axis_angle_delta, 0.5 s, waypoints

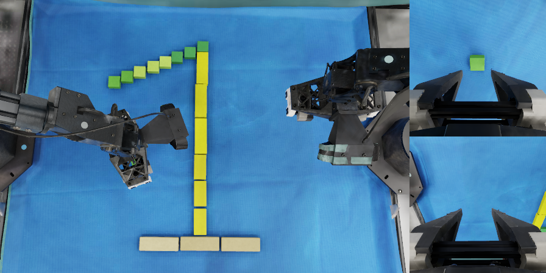R 41 -220 164, 0 -1 -100, 0 100 -1, 47. L -23 147 49, 0 0 -100, -94 -35 0, 47. Camera -158 8 801, 23 -2 -97, 0 -100 2

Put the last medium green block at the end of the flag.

right position: 0.0 0.0 0.0; gripper: 4.8
left position: -0.1 0.0 -3.4; rotation: 0.21 0.09 0.97 0.1; gripper: 4.8
